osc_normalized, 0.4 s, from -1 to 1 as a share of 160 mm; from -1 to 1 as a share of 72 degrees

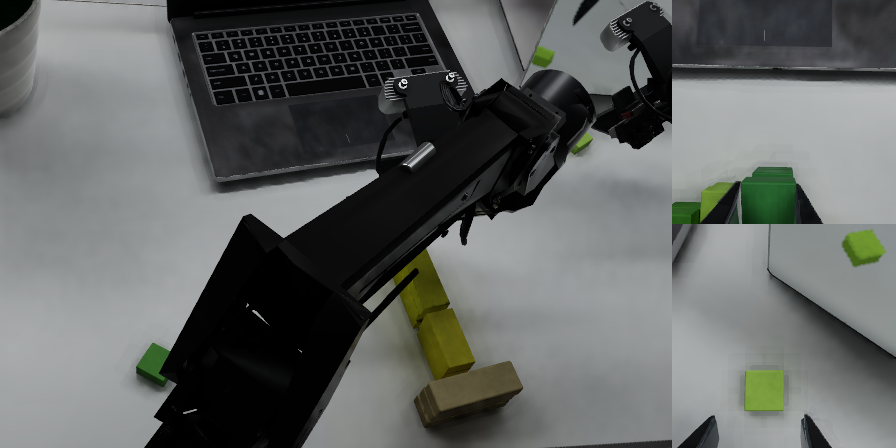R 573 -269 66, 43 31 -85, 58 -81 -1, 42. L 448 -20 74, 51 14 -85, 26 -97 0, 26. Camera -8 200 708, 54 -19 -82, -7 -98 19

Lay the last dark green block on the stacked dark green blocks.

[0.077, 0.058, -0.228, 0.000, 0.004, 0.001, 0.06, 0.002, -0.001, -0.124, 0.000, 0.000, 0.000, 0.64]
